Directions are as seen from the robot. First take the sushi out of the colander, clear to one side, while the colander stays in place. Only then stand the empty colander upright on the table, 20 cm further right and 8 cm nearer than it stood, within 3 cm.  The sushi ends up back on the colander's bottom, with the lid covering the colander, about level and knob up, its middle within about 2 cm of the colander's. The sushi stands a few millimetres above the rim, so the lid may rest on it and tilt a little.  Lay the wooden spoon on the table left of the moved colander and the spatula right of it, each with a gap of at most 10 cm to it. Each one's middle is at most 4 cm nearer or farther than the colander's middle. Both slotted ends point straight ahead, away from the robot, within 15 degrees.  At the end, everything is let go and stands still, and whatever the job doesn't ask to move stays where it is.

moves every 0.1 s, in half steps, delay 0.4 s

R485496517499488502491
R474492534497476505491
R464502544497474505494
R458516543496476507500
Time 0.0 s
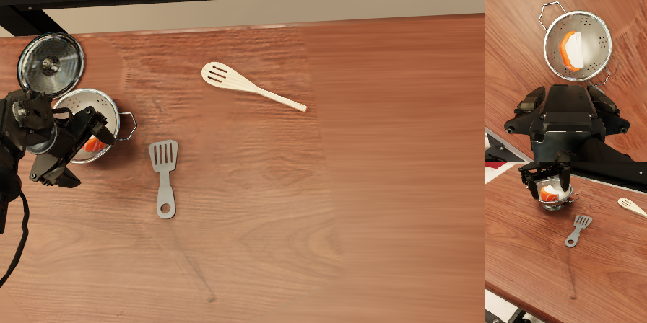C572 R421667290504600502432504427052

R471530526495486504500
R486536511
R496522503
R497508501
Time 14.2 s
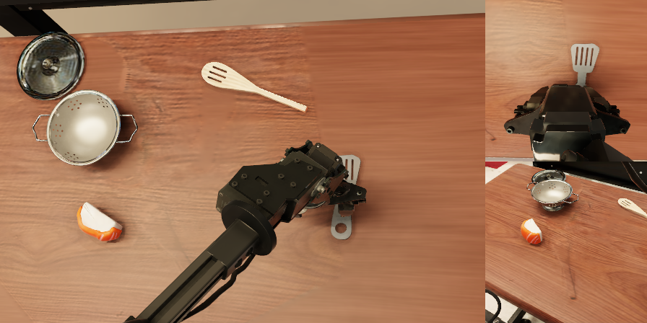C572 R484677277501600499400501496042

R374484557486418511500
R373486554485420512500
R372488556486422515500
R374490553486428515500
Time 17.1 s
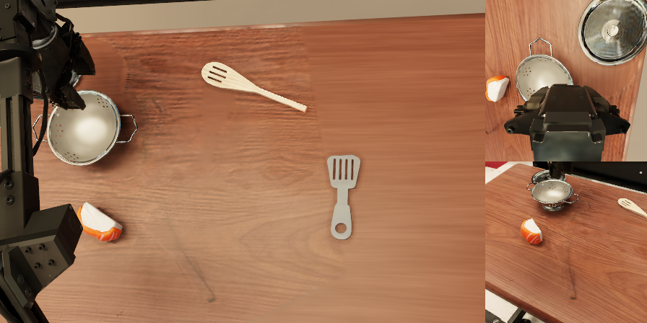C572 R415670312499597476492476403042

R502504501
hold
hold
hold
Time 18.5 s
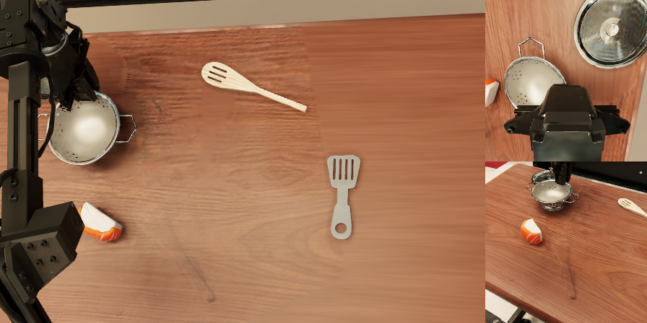C572 R415675312498597477493477403008

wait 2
R509480496
R517460493
R552462477
R584460464
R618472455
R636482453504508497493
R636488448502508496493
R631488450503506495493
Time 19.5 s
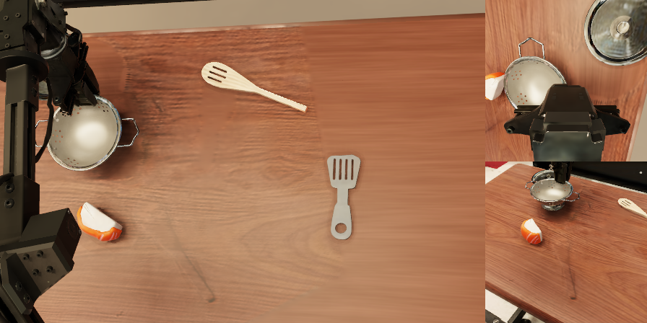C572 R418672308498597474496474403008

R618494455503504495493
R607498458502506496493
R584512467502506496493
R569524475
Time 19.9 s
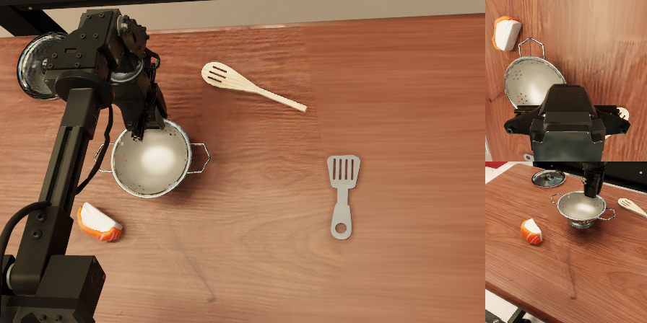C572 R442670299497596474495474404008

R541528485
R522528491
R511518497
R505506498
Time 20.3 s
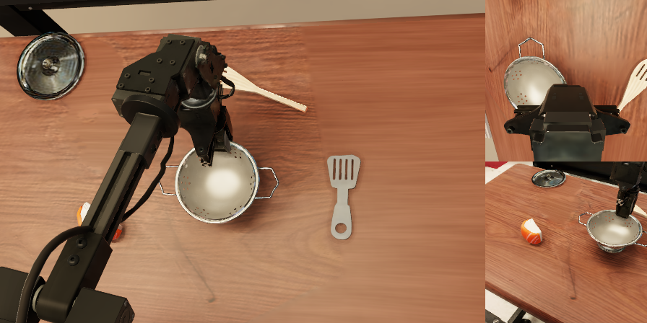C572 R460672292498597475493475403008

R507500499
R507500499
R507500499
R507500499
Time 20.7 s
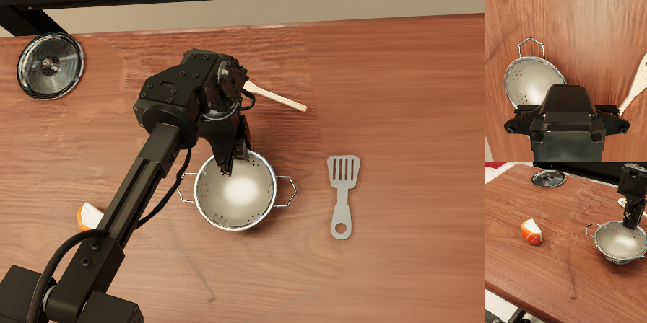C572 R463675291498597477492477403008

hold
hold
hold
hold
R500500500500500500536
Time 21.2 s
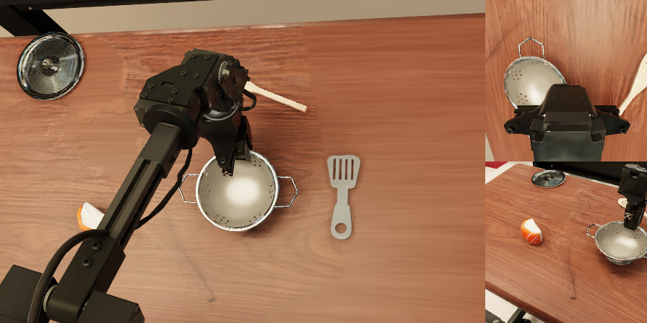C572 R463675291499597477492477403008

R500500500500500500536
R495478497500500500528
R490456497500500500509
R460448486505506498500
R429450473508514497500
R398464462516528495500
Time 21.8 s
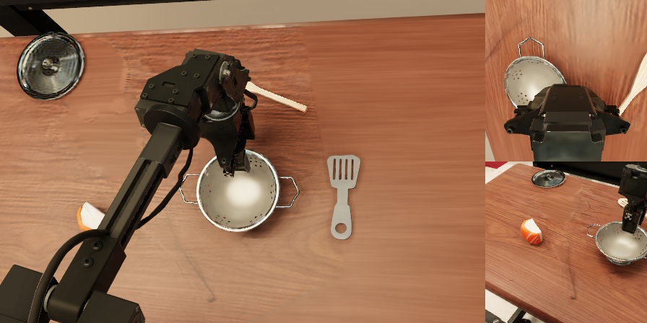C572 R464675291499597476492476403038

R371486459521534495500
R365494456524536497500
R368494455524536497500
R379498456519530498500
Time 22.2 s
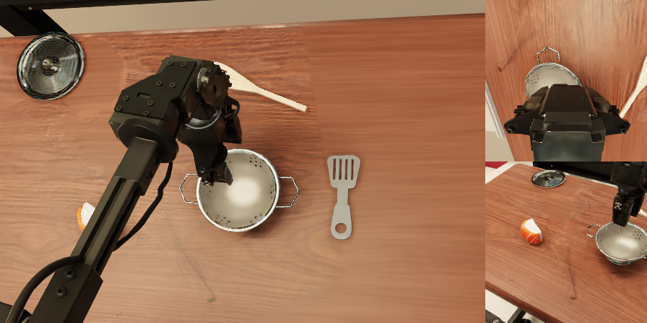C572 R458668286500598478482479404043

R389502461518522500500
R411514468513512502500
R429522473507504504500
R455526482
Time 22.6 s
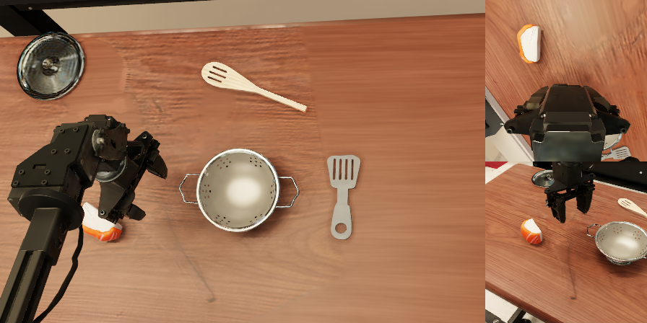C572 R435668278501600493453494412043

R474526489
R488516494
R492506494
R492504494
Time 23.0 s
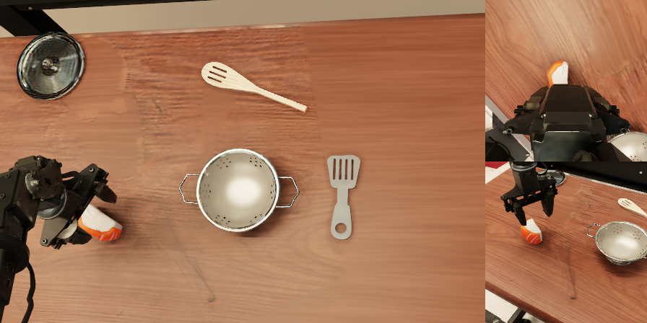C572 R421671273501600501445502416043

R493502496
R493502496
R493502496
R495502497
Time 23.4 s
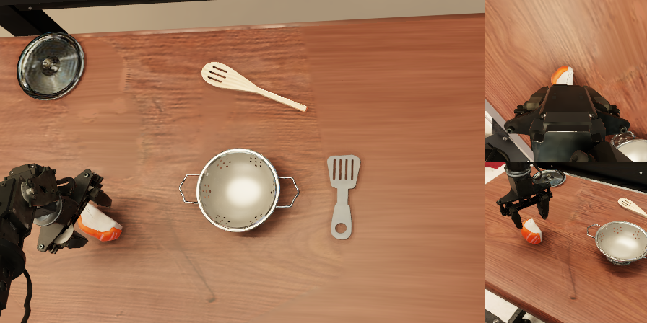C572 R419673273501600503446503416043

hold
hold
hold
hold
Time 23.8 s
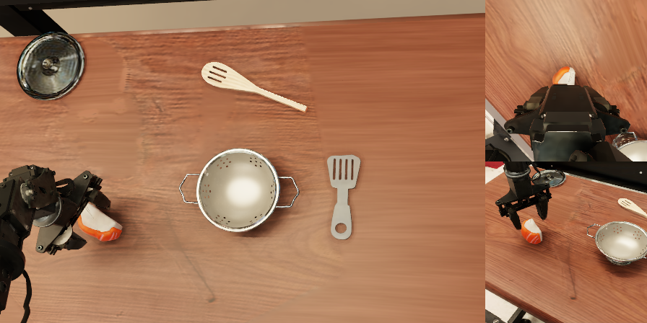C572 R419673272500600502445502416043

R500518500
R501536498
R502538496
R504532497
R504518497
R502506496
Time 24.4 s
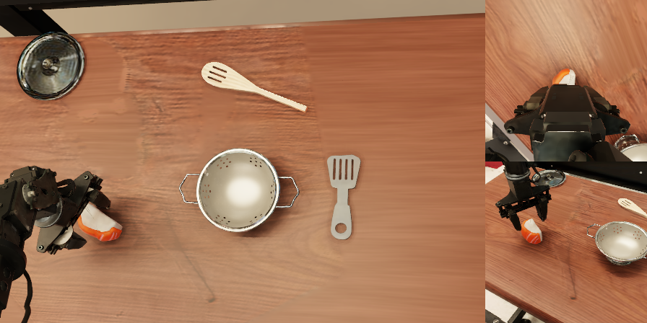C572 R418675273499600503445502417043

hold
hold
R499500502499500502480
R499500502499500502480
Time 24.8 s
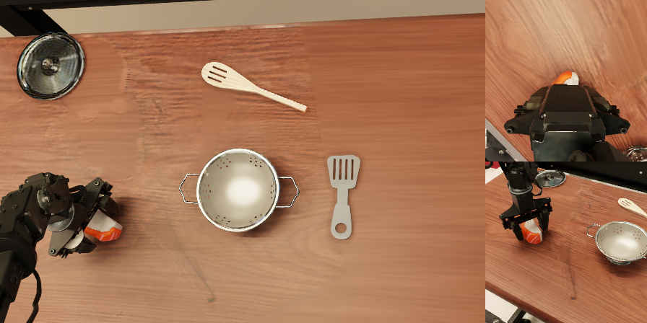C572 R418681272500600502445502417043

R502500501500500500488
R502500501500500500492
R502500501500500500492
R502500501500500500491
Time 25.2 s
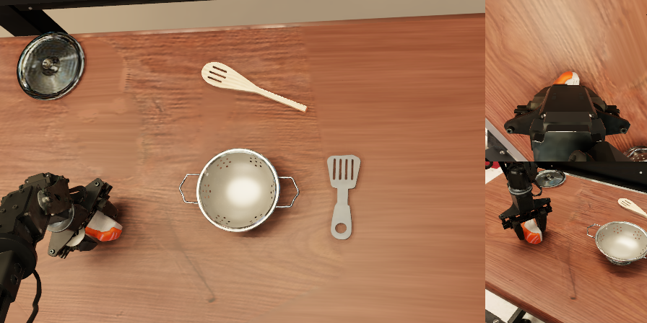C572 R418681272499600502444501417034

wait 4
R502478501
R502456501
R529436506
R554422514
R593432520504504500490
R619450523505506498490
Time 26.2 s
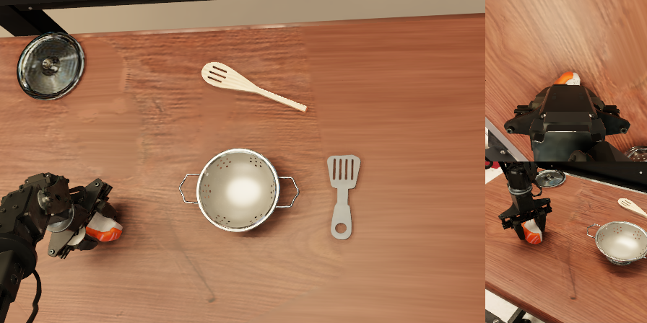C572 R418680271499600500444500417032

R633464521504508497490
R631468520502508496490
R620478516502510496490
R608486513502508496490
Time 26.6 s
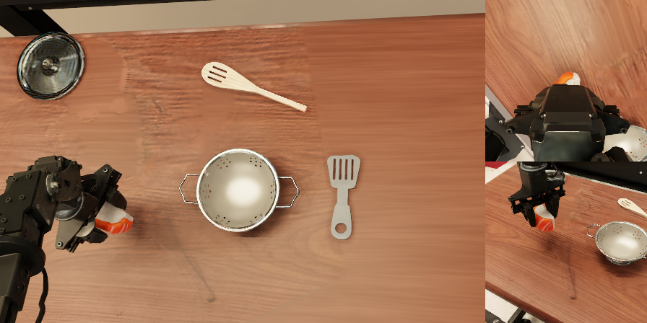C572 R429669273499600499448499415032

R584512507496506498490
R565528504496506498490
R538534501
R520528501
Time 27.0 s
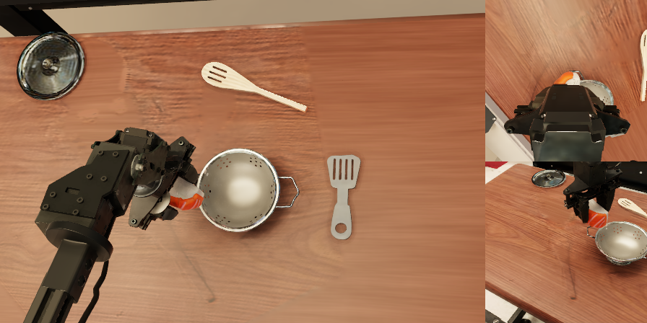C572 R451663278499600503447503415032

R509514500
R507504499
R507500499
R507500499
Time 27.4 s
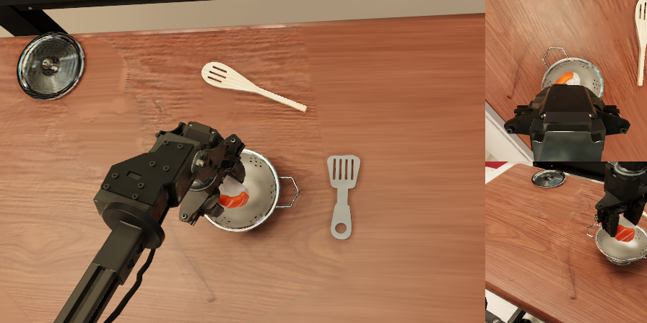C572 R461667279499600501445500417032

R504498500
R504498500
R504498500
hold
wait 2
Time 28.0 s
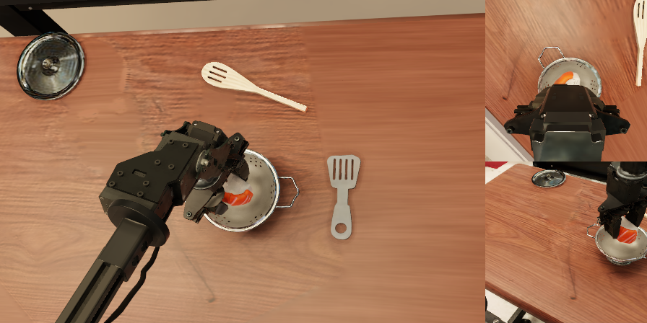C572 R461668280500600501445501417032

hold
R500514500
R497528501
R496536500499498502490
R494538499
R494532499
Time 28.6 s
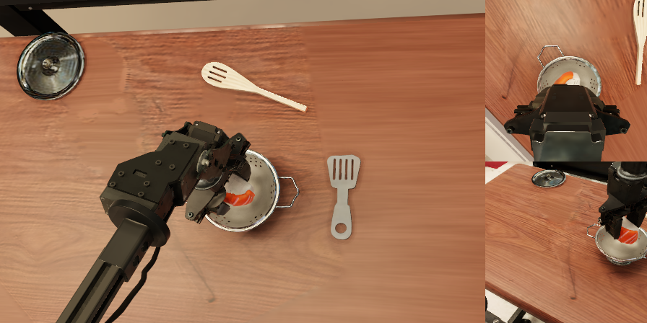C572 R462668280500600502445502417032

R495526497500500504490
R495514497
R494506499
R494502499
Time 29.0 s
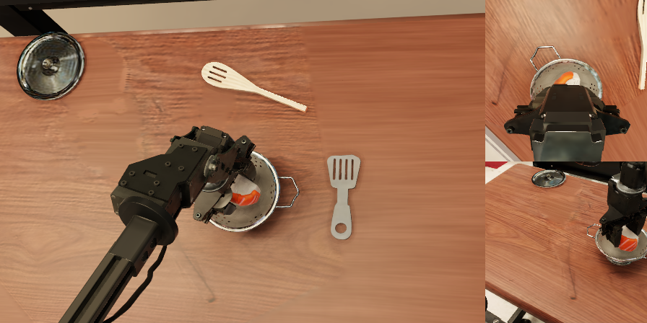C572 R462674280501600503445503416032

R494502499
R496502500
R496502498
R496502498
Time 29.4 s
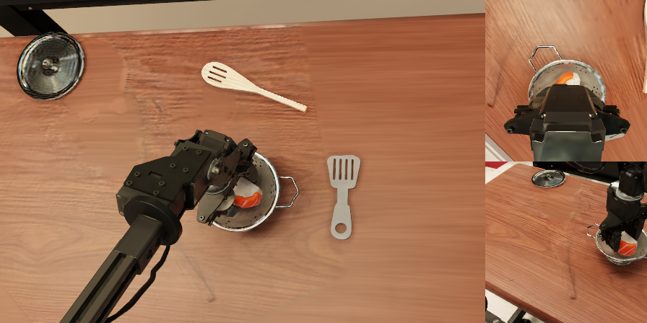C572 R462677280501600503447503416032

hold
hold
R498502499498500499514
R498500499498500499509
R498478499500500500505
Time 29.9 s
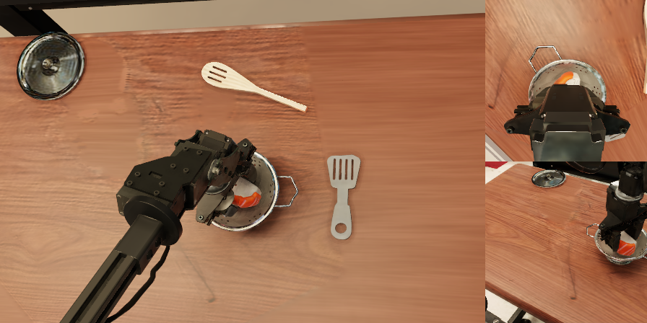C572 R462677280500600503446503416032

R500458500
R483440516500504500500
R465432529
R437452553507512499500
